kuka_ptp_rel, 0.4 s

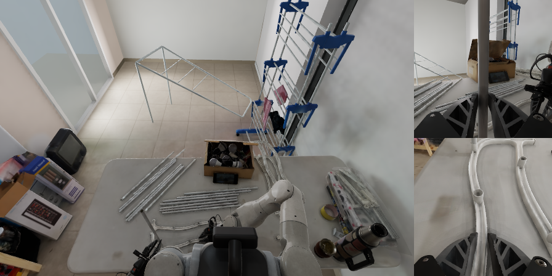R joints -4 -76 -53 -106 68 -4 -6, 211 108 12, -10 70 -71, 99 15 0, 15. L joints 156 -80 -126 -104 -47 -36 -67, 157 314 151, 88 -47 1, -47 -88 0, 11. Camera -107 80 1196, 68 1 -74, 3 -100 1

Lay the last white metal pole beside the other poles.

R: GRIP(0.0)
L: PTP_REL {A1 1.52, A2 -0.25, A3 -0.98, A4 -2.26, A5 -0.63, A6 1.00, A7 0.42}
L: GRIP(0.0)
